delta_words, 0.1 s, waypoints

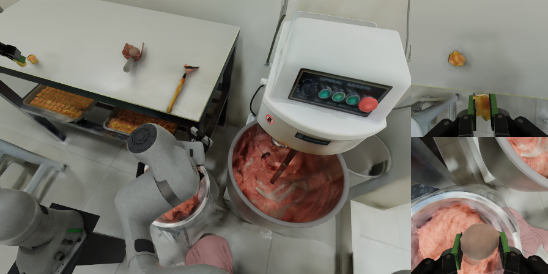R -44 661 265, 24 95 18, 75 -7 -65, 50. L -660 445 601, -1 88 48, 97 13 -21, 21. Camera 1353, 0 85 52, 100 0 0

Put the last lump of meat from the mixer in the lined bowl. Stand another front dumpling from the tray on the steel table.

R left 20 down 29 away 11 tipaway 2 ccw 2 close 1 L right 8 up 11 away 40 tipnear 4 cw 2 tipright 4
